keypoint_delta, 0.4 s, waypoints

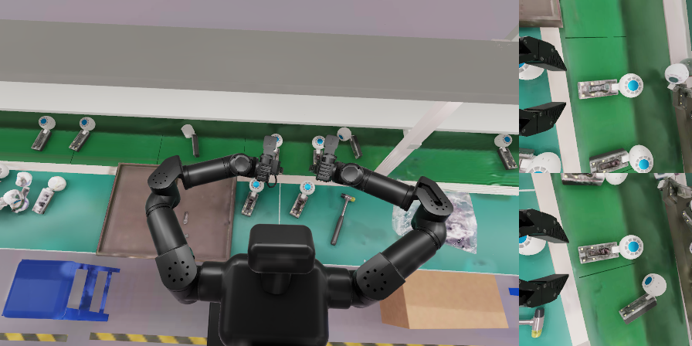R 278 1185 502, 9 94 33, 97 0 -26, 55. L 57 1185 513, 7 94 33, 98 0 -21, 55. Camera 1276, 1 92 39, 100 -1 0

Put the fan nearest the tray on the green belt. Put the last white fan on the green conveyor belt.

R491496480498500504505501495 L490496479506501498498501504
